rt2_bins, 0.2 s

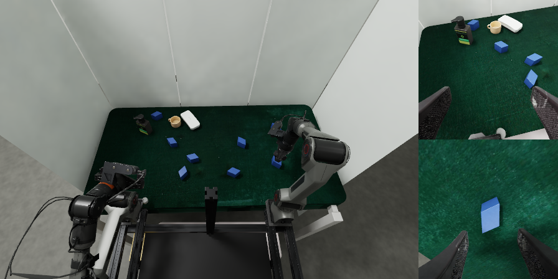R 244 -346 94, 0 0 -100, 82 -57 0, 61. L 86 279 246, 79 -12 -61, -17 -98 -4, 100. Camera -242 -12 941, 56 0 -83, 0 -100 0

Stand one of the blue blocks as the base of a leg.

0 127 128 120 128 128 128 101 128 128 128 128 128 128 0
